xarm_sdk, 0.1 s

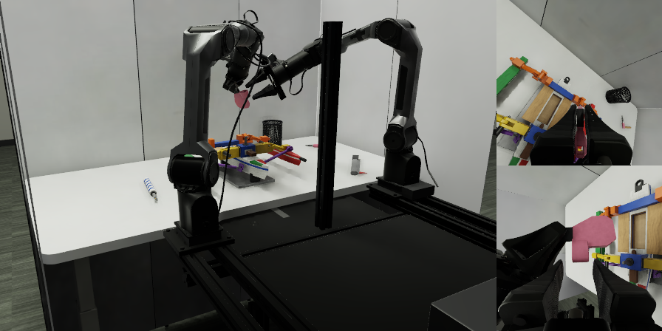R 351 -40 279, 36 79 -50, 1 -54 -84, 35. L 399 4 290, 70 -13 -70, 39 -76 53, 7. Camera -816 626 453, 84 -46 -29, -49 -87 -1
right.set_servo_cartesian([351.2, -40.2, 279.4, -120.8, -11.8, -17.9])
right.set_gripper_position(295)
left.set_servo_cartesian([399.2, 3.7, 289.7, 143.0, -29.0, 47.1])
left.set_gripper_position(63)

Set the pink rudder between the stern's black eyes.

right.set_servo_cartesian([350.3, -78.2, 295.8, -120.6, -7.9, -21.6])
right.set_gripper_position(299)
left.set_gripper_position(0)
